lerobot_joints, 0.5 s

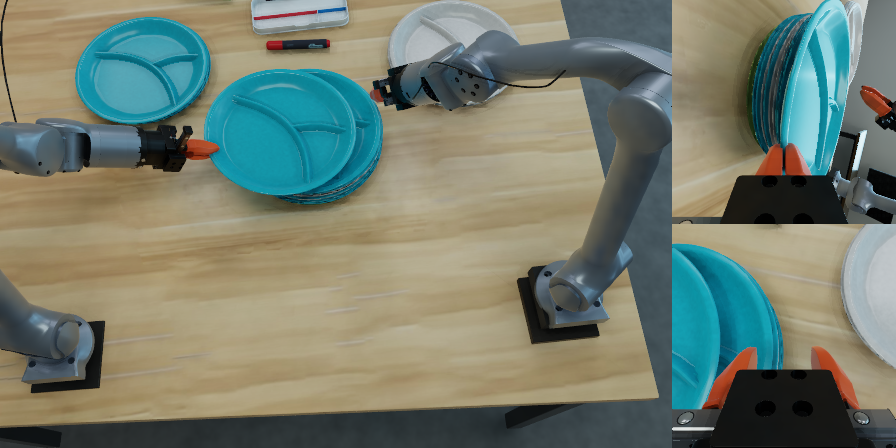R joints 37 102 -56 8 -7 21, 372 -161 128, 53 26 -81, 28 -95 -12, 42. L joints -15 101 -34 -14 -44 -47, 293 148 119, 22 -79 -57, 16 -55 82, 2. Camera -260 -26 999, 41 -2 -91, -10 -99 -2
{"right_j1.pos": 37.2, "right_j2.pos": 101.7, "right_j3.pos": -56.0, "right_j4.pos": 8.5, "right_j5.pos": -6.8, "right_j6.pos": 20.9, "right_grip.pos": 47, "left_j1.pos": -15.2, "left_j2.pos": 101.0, "left_j3.pos": -34.0, "left_j4.pos": -14.3, "left_j5.pos": -43.8, "left_j6.pos": -47.0, "left_grip.pos": 2}

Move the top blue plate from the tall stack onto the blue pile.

{"right_j1.pos": 37.2, "right_j2.pos": 101.7, "right_j3.pos": -56.0, "right_j4.pos": 8.5, "right_j5.pos": -6.8, "right_j6.pos": 20.9, "right_grip.pos": 47, "left_j1.pos": 3.4, "left_j2.pos": 103.6, "left_j3.pos": -46.1, "left_j4.pos": 7.3, "left_j5.pos": -52.3, "left_j6.pos": -29.3, "left_grip.pos": 0}
